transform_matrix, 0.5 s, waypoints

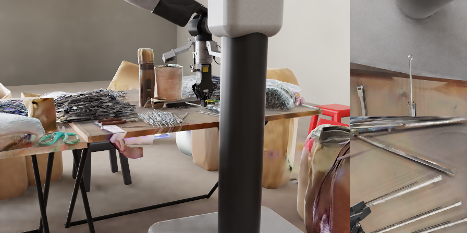R 309 -11 73, -41 13 -90, 87 -26 -43, 0. L 225 16 48, 0 -1 -100, -24 97 0, 1. Camera -1027 579 284, 92 -34 -20, -34 -94 -1
right matrix: 0.294 0.866 -0.406 0.309 0.956 -0.263 0.131 -0.011 0.007 -0.426 -0.905 0.073; gripper: 0.000
left matrix: -0.971 -0.240 -0.004 0.225 -0.240 0.971 -0.006 0.016 0.005 -0.005 -1.000 0.048; gripper: 0.001

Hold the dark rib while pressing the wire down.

right matrix: 0.296 0.865 -0.405 0.314 0.955 -0.266 0.130 -0.022 0.005 -0.425 -0.905 0.072
left matrix: -0.996 -0.085 0.004 0.233 -0.085 0.996 -0.003 0.094 -0.004 -0.003 -1.000 0.051; gripper: 0.000
